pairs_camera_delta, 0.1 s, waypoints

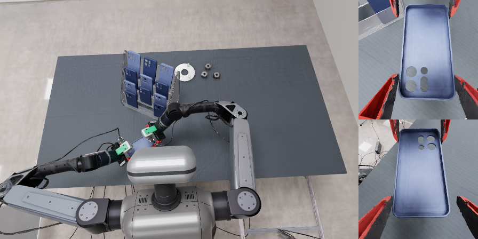R -157 101 1004, -60 58 56, -53 -81 27, 80. L -250 163 979, 52 -7 85, 54 80 -27, 71. Camera 1141, -1 -32 -95

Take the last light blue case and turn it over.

R: position x=-2 y=+3 z=+0 rotation rx=-0.4 ry=-0.1 rz=-0.6 grip=-22 | L: position x=+0 y=+0 z=+0 rotation rx=+0.1 ry=+0.2 rz=+0.4 grip=-13
